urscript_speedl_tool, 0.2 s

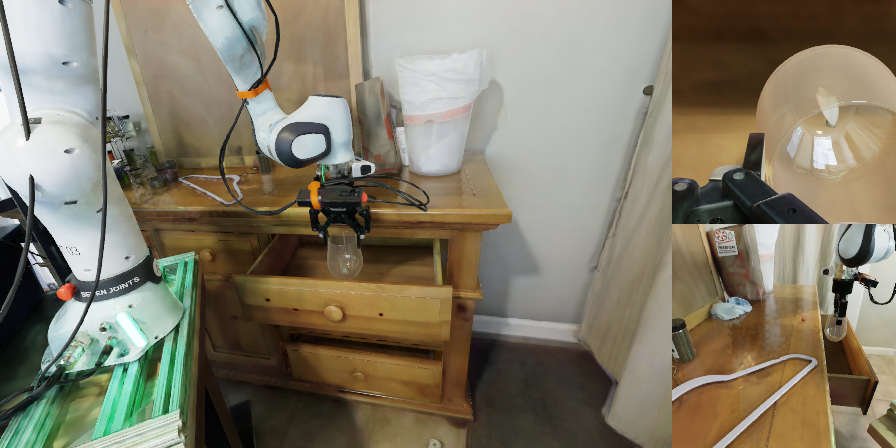R -26 408 690, -1 100 0, -97 -1 25, 77. Camera 348, -5 45 89, 99 11 0

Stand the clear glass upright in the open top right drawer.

speedl(in_tool([-0.001, 0.000, 0.089, 0.00, 0.00, 0.00]), a=5)
rq_move(146)
